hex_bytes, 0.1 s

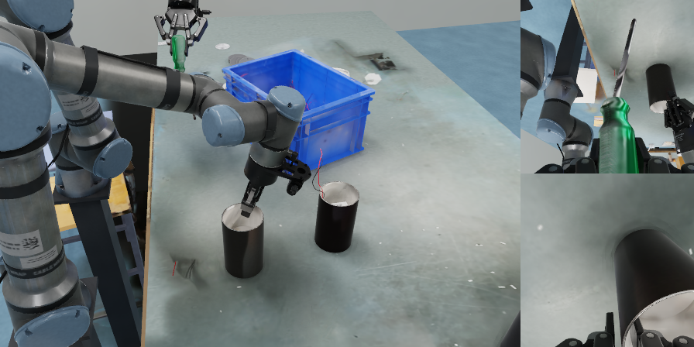R -29 701 778, -26 96 8, -29 0 -96, 17. L -207 442 1096, -4 67 -74, 100 4 -1, 33. Camera 839, 0 61 79, 100 0 0

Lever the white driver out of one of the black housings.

7EE7FF7BB800800800866800800800800800800FFE
